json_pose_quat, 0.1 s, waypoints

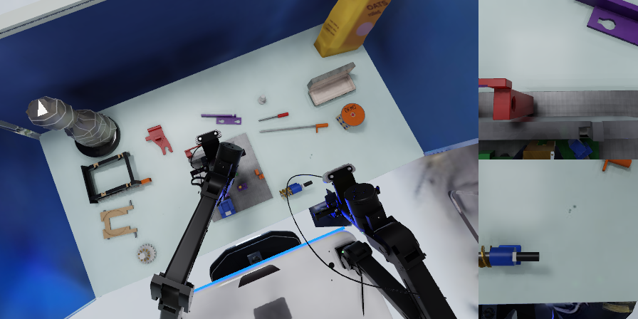R 221 -282 194, 47 -1 -88, -1 -100 0, 21. L 453 -21 78, 52 -2 -85, -2 -100 1, 16. Camera 284 -35 968, 14 -6 -99, -37 -93 0
{"right": {"position": [0.221, -0.282, 0.194], "rotation": [0.003, 0.970, -0.005, 0.244], "gripper": 0.021}, "left": {"position": [0.453, -0.021, 0.078], "rotation": [0.006, 0.963, -0.007, 0.271], "gripper": 0.016}}

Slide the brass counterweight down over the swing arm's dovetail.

{"right": {"position": [0.221, -0.283, 0.194], "rotation": [0.000, 0.971, -0.007, 0.241]}, "left": {"position": [0.449, -0.019, 0.063], "rotation": [-0.010, 0.965, 0.028, 0.261], "gripper": 0.000}}
